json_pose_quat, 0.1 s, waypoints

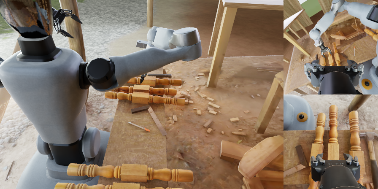R 445 -322 116, 0 26 -96, 100 -2 0, 76. L 321 -20 460, 11 -77 -63, -90 20 -40, 102. Camera -623 -392 781, 80 5 -59, 6 -100 0
{"right": {"position": [0.445, -0.322, 0.116], "rotation": [0.094, -0.706, -0.695, -0.094], "gripper": 0.076}, "left": {"position": [0.321, -0.020, 0.460], "rotation": [0.189, 0.500, -0.750, 0.390], "gripper": 0.102}}

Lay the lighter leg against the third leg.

{"right": {"position": [0.448, -0.315, 0.090]}, "left": {"position": [0.321, -0.020, 0.461], "rotation": [0.189, 0.501, -0.747, 0.394]}}
